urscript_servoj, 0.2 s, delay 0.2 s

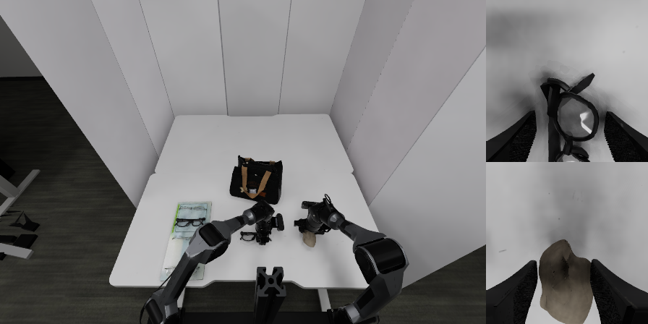R joints 13 97 -56 -8 45 29, 314 -234 79, 15 -2 -99, -14 -99 0, 52. L joints -48 134 -107 3 66 40, 319 -33 15, -2 1 -100, -100 -2 2, 65. Camera -126 27 973, 69 2 -72, 1 -100 -2
servoj([0.2256, 1.6905, -0.9739, -0.1358, 0.7926, 0.5028]) # right
rq_move(124) # right
servoj([-0.8365, 2.3418, -1.8654, 0.0513, 1.1461, 0.6998]) # left
rq_move(89) # left

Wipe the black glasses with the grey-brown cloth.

rq_move(150) # right
servoj([-0.8200, 2.1160, -1.6270, -0.0071, 0.9806, 0.6579]) # left
rq_move(88) # left
